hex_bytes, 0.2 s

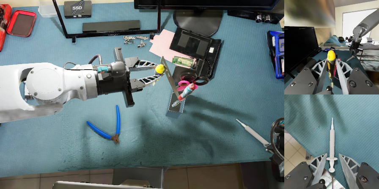R 387 772 75, -12 99 12, 68 -1 74, 32. L 38 569 221, 94 22 25, 25 5 -97, 22. Camera 807, 0 96 28, 100 0 0

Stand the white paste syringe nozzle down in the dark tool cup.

7EE7FF88B8008008009908328A89B48FC83C6F3FFF
